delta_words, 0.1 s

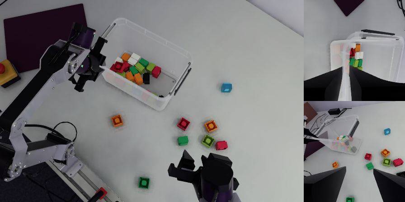R 107 727 132, -11 69 72, 94 31 -16, 48. L -152 806 424, 25 89 39, 46 -46 76, 10. Camera 970, 0 93 36, 100 0 0

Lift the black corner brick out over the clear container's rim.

R right 0 tipaway 0 close 1 L left 5 up 2 away 10 cw 6 close 10
